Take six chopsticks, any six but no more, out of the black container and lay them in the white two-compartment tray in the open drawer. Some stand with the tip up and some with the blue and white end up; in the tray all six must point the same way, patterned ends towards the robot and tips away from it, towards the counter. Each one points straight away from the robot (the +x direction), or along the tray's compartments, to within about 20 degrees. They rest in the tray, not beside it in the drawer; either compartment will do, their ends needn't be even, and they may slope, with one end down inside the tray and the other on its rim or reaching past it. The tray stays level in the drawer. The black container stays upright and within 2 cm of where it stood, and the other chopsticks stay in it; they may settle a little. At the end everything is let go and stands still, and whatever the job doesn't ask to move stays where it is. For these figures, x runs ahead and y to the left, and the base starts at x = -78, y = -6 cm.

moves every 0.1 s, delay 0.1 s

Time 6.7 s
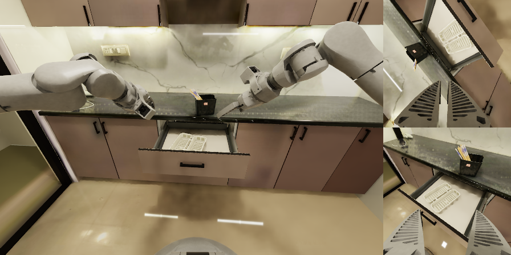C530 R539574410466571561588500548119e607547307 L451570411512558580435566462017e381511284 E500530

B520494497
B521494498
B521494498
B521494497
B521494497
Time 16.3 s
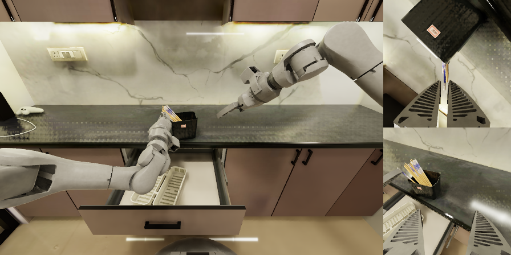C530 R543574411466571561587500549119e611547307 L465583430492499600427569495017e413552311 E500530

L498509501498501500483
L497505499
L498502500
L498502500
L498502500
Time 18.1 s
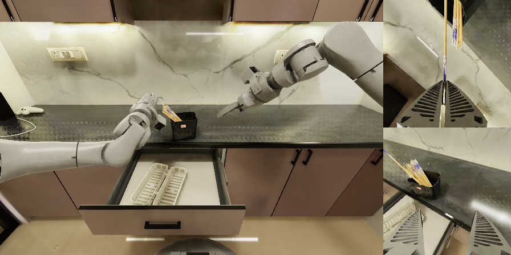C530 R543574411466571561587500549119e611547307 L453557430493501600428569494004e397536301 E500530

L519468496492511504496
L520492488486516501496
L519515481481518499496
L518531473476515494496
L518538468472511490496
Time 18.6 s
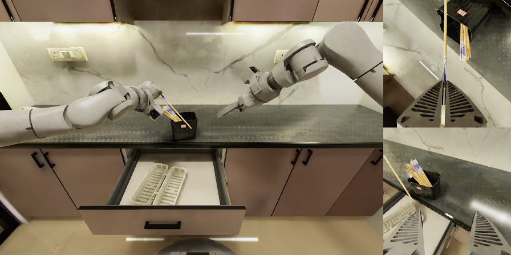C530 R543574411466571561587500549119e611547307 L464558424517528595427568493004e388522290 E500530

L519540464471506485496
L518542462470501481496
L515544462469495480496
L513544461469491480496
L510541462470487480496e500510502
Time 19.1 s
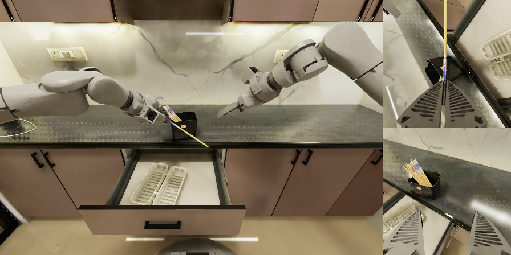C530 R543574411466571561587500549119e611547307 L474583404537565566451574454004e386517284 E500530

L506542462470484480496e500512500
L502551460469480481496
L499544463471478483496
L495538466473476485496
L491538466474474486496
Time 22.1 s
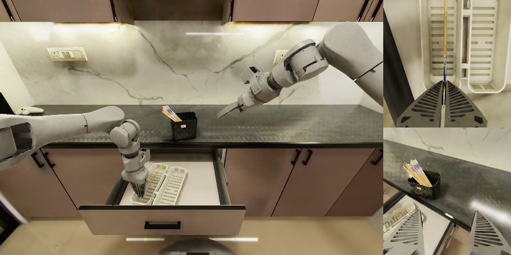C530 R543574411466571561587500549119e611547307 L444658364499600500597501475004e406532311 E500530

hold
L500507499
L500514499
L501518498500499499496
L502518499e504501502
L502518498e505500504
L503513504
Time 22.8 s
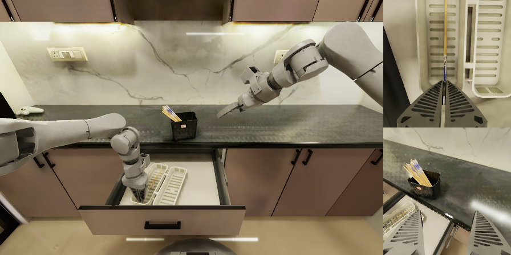C530 R543574411466571561587500549119e611547307 L443665363500600500597500475004e407534311 E500530

L502508502501500500514
L501504498501500500508
L501502498500500500506
hold
hold
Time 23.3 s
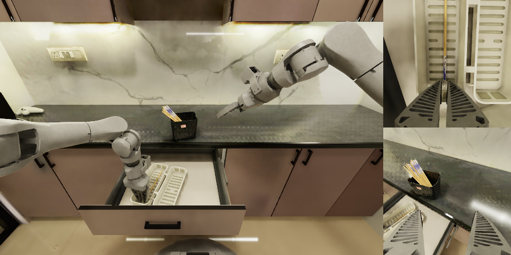C530 R543574411466571561587500549119e611547307 L444668364500600502597501476013e408535312 E500530

L501501498
hold
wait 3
L500487499
L500474499
L504466507505501495500
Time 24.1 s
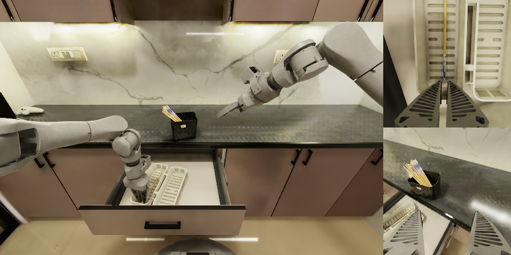C530 R543574411466571561587500549119e611547307 L444665363499600500597501475013e406534311 E500530

L507466513510503490500
L508475520516507486500
L510484524519511485500
L510489521520515488500
L511487523521518491500
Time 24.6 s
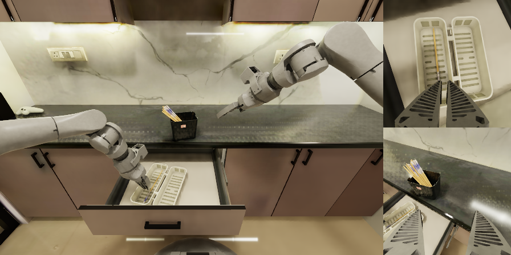C530 R543574411466571561587500549119e611547307 L449653373520595523591490460013e393529297 E500530

L511483527522522495500
L510480530523525499500
L511477529524527504500
L510474530525528508500
L510471529524528511500
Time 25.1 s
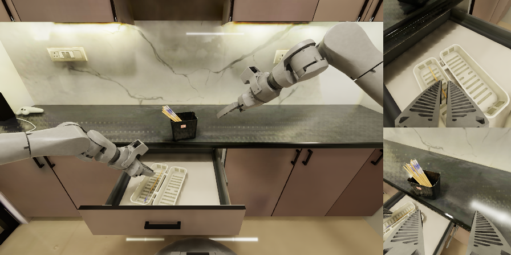C530 R543574411466571561587500549119e611547307 L453644388537581546564514424013e387529287 E500530

L508470528524527514500
L508467528524526517500
L507467526524525519500
L507466525524524520500
L506466524524522521500
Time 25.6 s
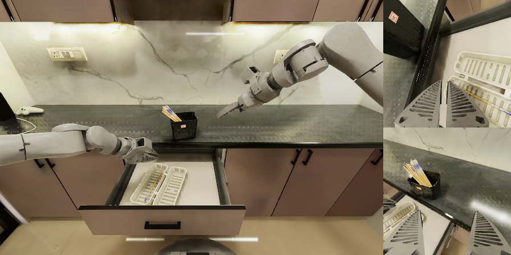C530 R543574411466571561587500549119e611547307 L455630403539570560513561422013e386528286 E500530

L506464523525520523500
L506463522525519524500
L507461521526517525500
L506460520527514526500
L507460518527509525500
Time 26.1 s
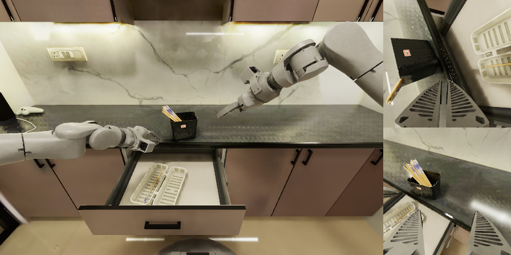C530 R543574411466571561587500549119e611547307 L457612415533555577457581461013e386528286 E500530

L508460517528506523500e503515504
L510465513527500519500e508526512
L510477507524494516500
L515479505523488509500
L517479506523484502500
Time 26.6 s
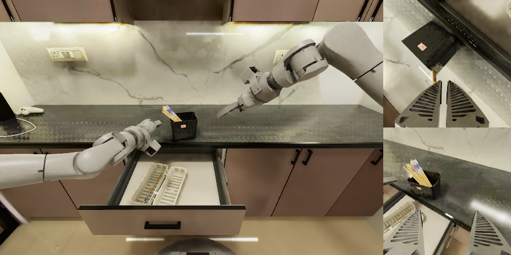C530 R543574411466571561587500549119e611547307 L459592423516522596426567497013e392538292 E500530

L518489507518483496500
L518495509514484492500
L513499517507491493500
L509501525502497496500e521519505
L502499517e506511498
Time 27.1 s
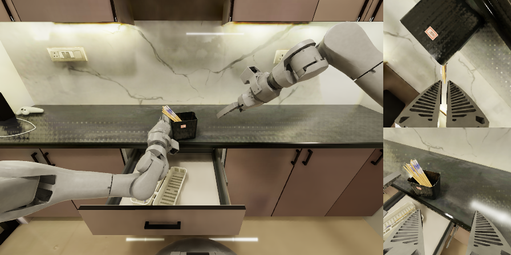C530 R543574411466571561587500549119e611547307 L464586430492496600431572498012e413557308 E500530

L502511503
L501506499
hold
hold
L499501506
L499501512
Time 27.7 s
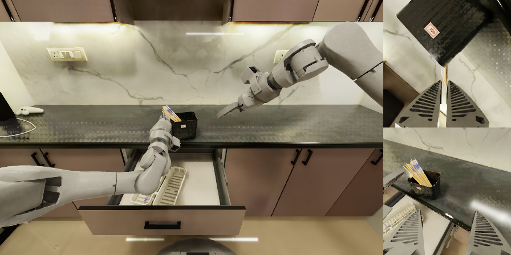C530 R543574411466571561587500549119e611547307 L464587433492496600431572497012e415560308 E500530

L499498514
L499496515500499500500
L499496515
L500496515e506505501
L500497510e504506499
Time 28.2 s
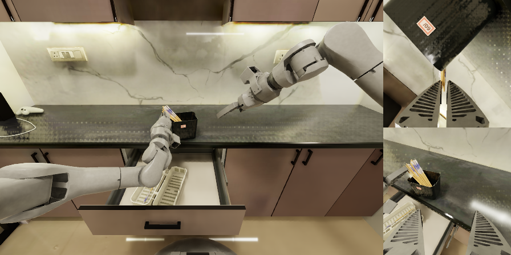C530 R543574411466571561587500549119e611547307 L463586440491497600431572496012e417560310 E500530

L501504504
L501501502500500501488
L499499501500499500488
hold
hold
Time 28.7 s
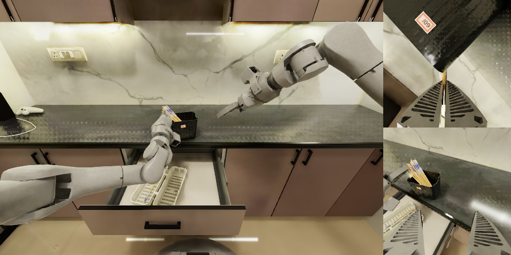C530 R543574411466571561587500549119e611547307 L463587442491497600431572496004e418561309 E500530

hold
hold
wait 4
L493489501
L486480501
L477471502
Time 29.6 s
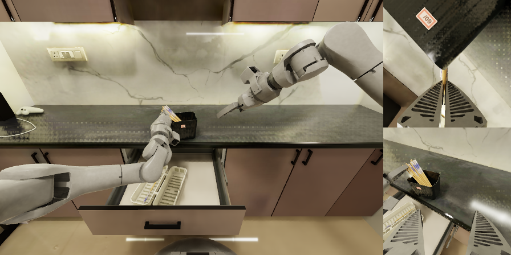C530 R543574411466571561587500549119e611547307 L462584442490497599431572495004e416559309 E500530

L473468503
L473462503
L476459502
L487451501
L498445500
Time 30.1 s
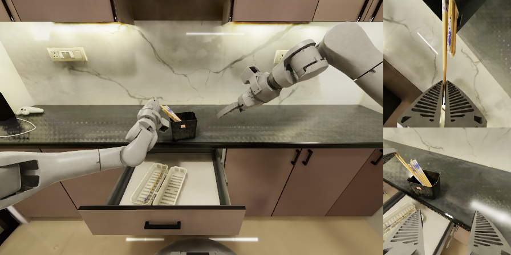C530 R543574411466571561587500549119e611547307 L451567443490497599431572495004e405548306 E500530

L510445496498502500497
L517449492496504501497
L519488481485509503497
L519526470475514505497
L514546466472514507497e474474469
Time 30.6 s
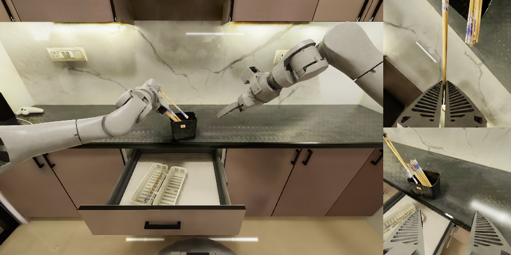C530 R543574411466571561587500549119e611547307 L457554438499514599429569489004e397534302 E500530

L511550468473513509497e484481479
L511563470473513511497
L511560473474513511497
L512559476476513512497
L516558477477514513497
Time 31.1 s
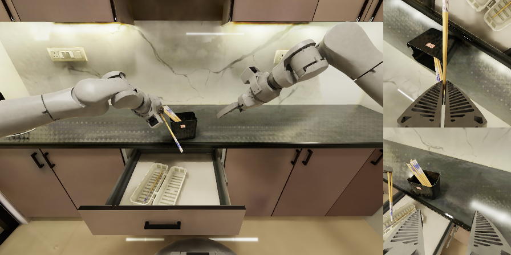C530 R543574411466571561587500549119e611547307 L463583423513560579415547478004e393524296 E500530

L519560478478516513497
L521559480479518514497
L522560481481519514497
L525559483483520513497
L526560485485522512497
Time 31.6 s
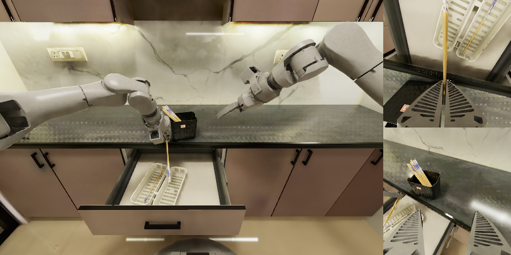C530 R543574411466571561587500549119e611547307 L470616412512588546402517492004e408523311 E500530

L525560488487523512497
L523559492490519509497
L522557496492516507497
L515547498495510504497
L512536499497505501497
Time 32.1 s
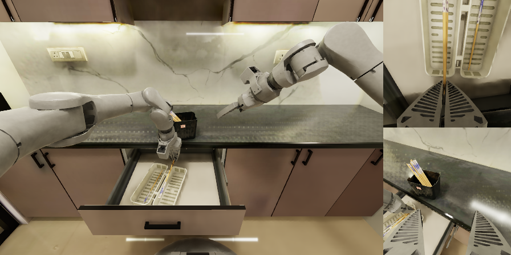C530 R543574411466571561587500549119e611547307 L478646410507596526403501522003e435527325 E500530

L507520499
L505507497
L503502497
L501502497
L501502497
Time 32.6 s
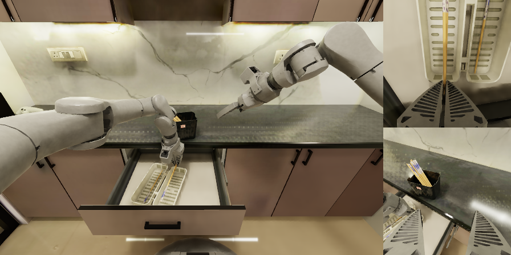C530 R543574411466571561587500549119e611547307 L481652410507597525403501525003e444529326 E500530

L501502497
L501501498
hold
hold
L500507499
L499514498
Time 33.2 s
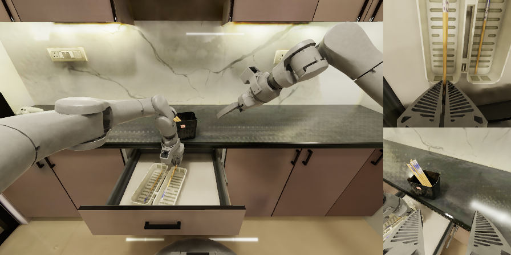C530 R543574411466571561587500549119e611547307 L481653409507597524403501525003e444530326 E500530

L498517500
L499517500
L499517500
L499517500
L500510501501499501514
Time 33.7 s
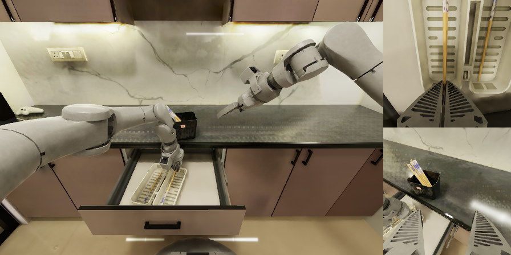C530 R543574411466571561587500549119e611547307 L480661409508597524403501525003e446534326 E500530

L501503501501499501509
L503500501500500500507
L503499501
hold
L499498501
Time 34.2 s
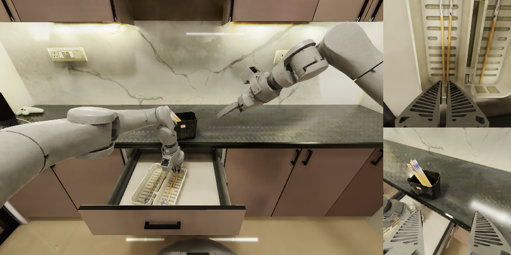C530 R543574411466571561587500549119e611547307 L480664408507597524403501525012e448535326 E500530

L499498501
L500498502
L501499501
hold
hold
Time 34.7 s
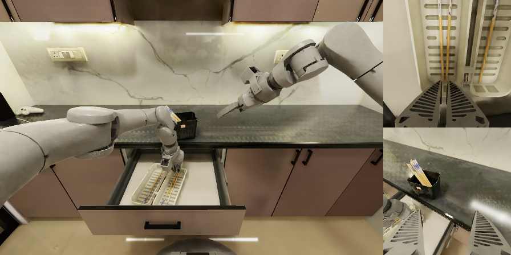C530 R543574411466571561587500549119e611547307 L480663409506597524403500525012e448535326 E500530

hold
hold
L499488497
L499477494
L497464493501495497500
L496458492503491495500
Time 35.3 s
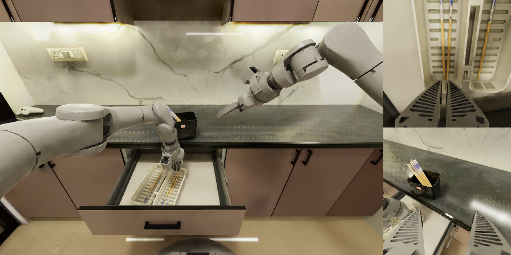C530 R543574411466571561587500549119e611547307 L481657407507597525403501524012e440533325 E500530

L492458497507484491505
L491462500510478488505
L484464502513477486506
L481462503515477485500
L472457508521480484500
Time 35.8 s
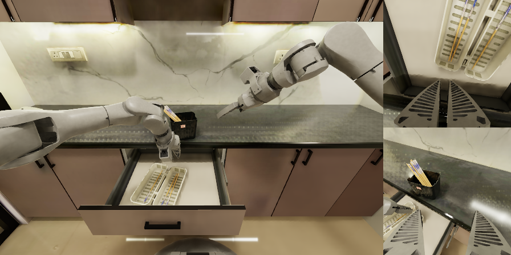C530 R543574411466571561587500549119e611547307 L479634408515588545402519495018e411533313 E500530

L466454512527482485500
L463455514531486486500
L466457515533490486500
L472461516533492487500
L477464517533493487500
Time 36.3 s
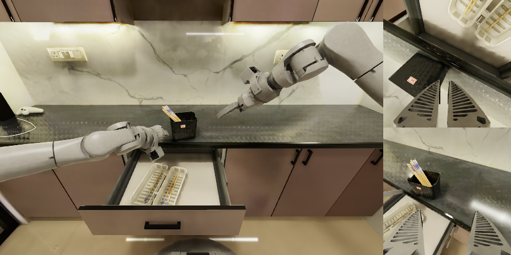C530 R543574411466571561587500549119e611547307 L465606418518545587413549492018e391541292 E500530

L490472517530493485500e514551498
L497476519528492484500e529561509
L508487520520493485500
L513489524515493486500
L511490527509496492500
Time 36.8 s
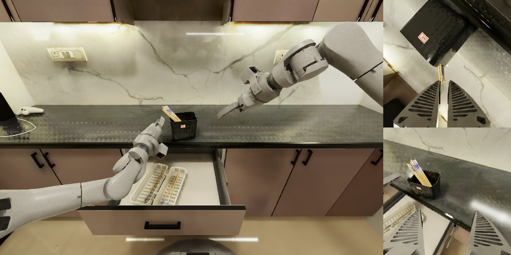C530 R543574411466571561587500549119e611547307 L461589430510495599428568511018e400562293 E500530

L509497526503499497500
L503498517
L502498506
hold
hold
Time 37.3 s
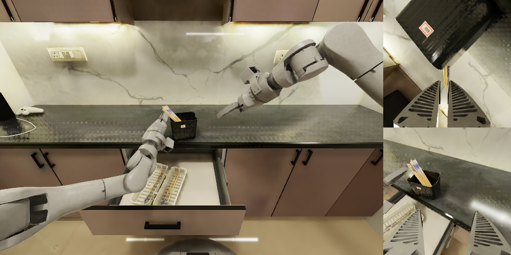C530 R543574411466571561587500549119e611547307 L464587438508488599431571514018e409567299 E500530

hold
L500501506
L500499511499499499500
L501498514499498499500
L501498514500498500500
L501499510
L501499505
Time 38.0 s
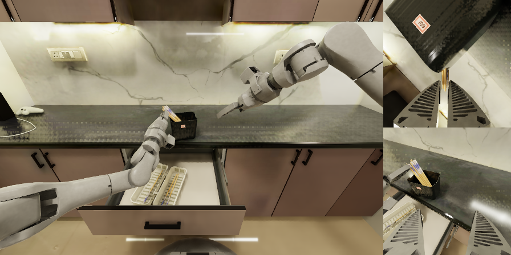C530 R543574411466571561587500549119e611547307 L464587443505489599431571512018e412567301 E500530

L501499502500500499482
L500500501500500499482
L500501500500500500492
L500501500500500500493
L500501500500500500493
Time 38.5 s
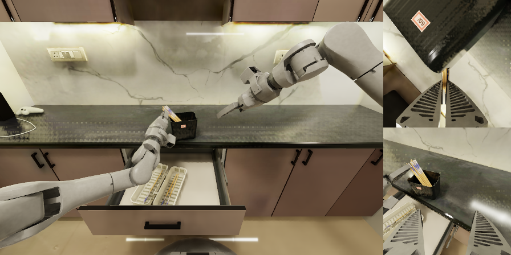C530 R543574411466571561587500549119e611547307 L464587444505489599431572512008e412567302 E500530

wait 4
L494493500
L489486501
L483478503
L481474503
L482475503
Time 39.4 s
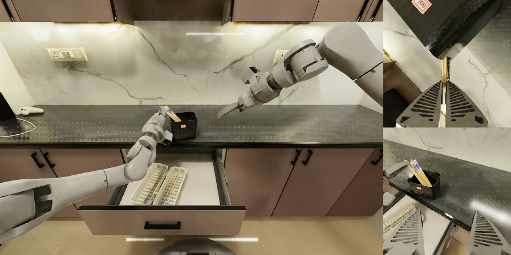C530 R543574411466571561587500549119e611547307 L460582445505489599432572512008e409564301 E500530

L484479503
L491487502
L497494500
L500498500
L499498500
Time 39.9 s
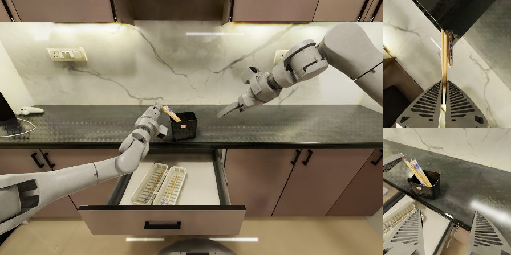C530 R543574411466571561587500549119e611547307 L455575445505489599431572512008e405560300 E500530

L499498500
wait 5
L505506499
L510512498
L514518497
L515519496
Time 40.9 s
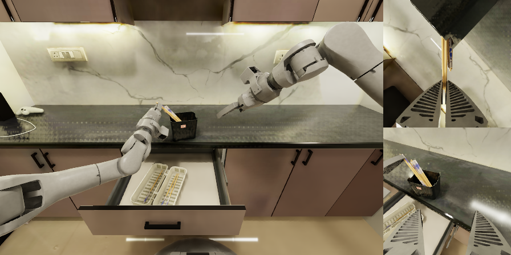C530 R543574411466571561587500549119e611547307 L457578445505489599431572511007e406561300 E500530

L515518496
L515516497
L512513497
L509510497
L505505498500500501514
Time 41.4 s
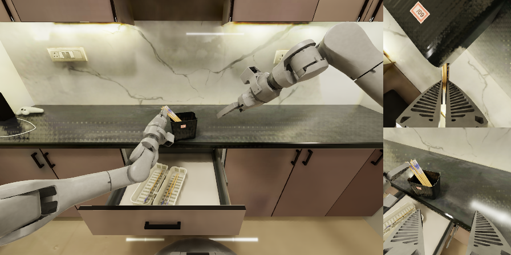C530 R543574411466571561587500549119e611547307 L462586445505489599432572511007e412566302 E500530

L503502498500500501513
L502500498500500500511
L502499499
L501499499
hold
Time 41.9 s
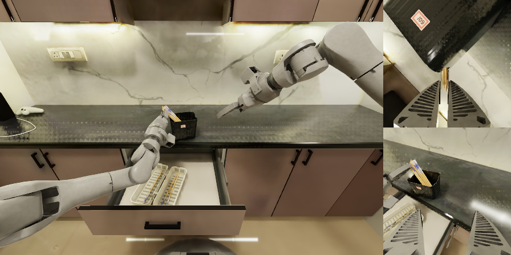C530 R543574411466571561587500549119e611547307 L463587444505490599431572511018e412567302 E500530

L501500495
L501501491
L500504489
L500504489
L500503493
L500502497
